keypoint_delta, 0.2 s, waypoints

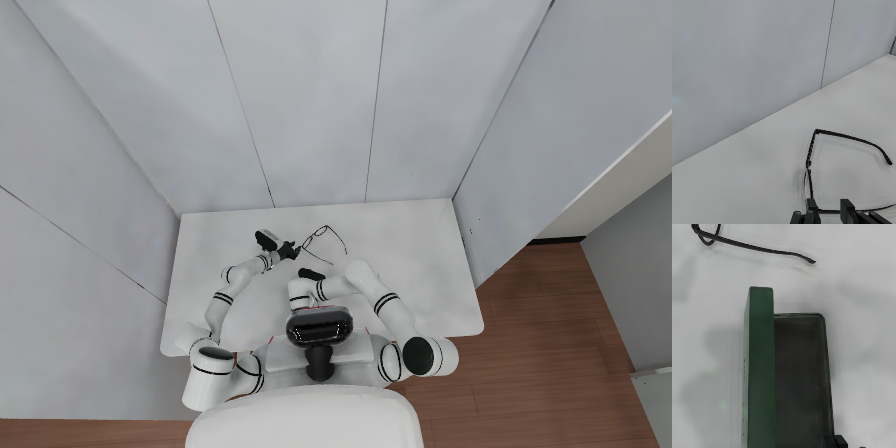R -95 1318 361, 6 99 16, 94 0 -33, 3. L -170 1248 586, 46 65 60, 80 0 -61, 25. Camera 1363, -1 88 48, 100 1 0

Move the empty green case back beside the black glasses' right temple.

R500499501504501498495501501 L495498494503502498496501504
